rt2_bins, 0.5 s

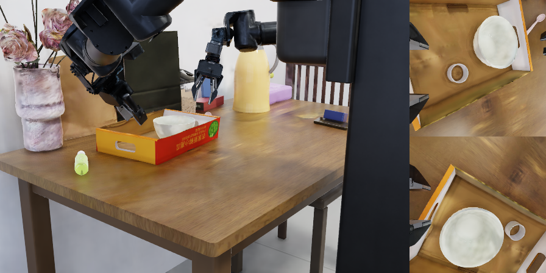R 407 -108 118, 1 36 -93, 80 56 23, 40. L 385 209 115, -8 -60 -80, -99 16 -1, 58. Camera -532 1043 395, 61 -75 -26, -78 -63 0

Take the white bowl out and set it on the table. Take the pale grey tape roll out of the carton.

0 109 161 125 149 139 138 157 123 79 123 119 133 43 115
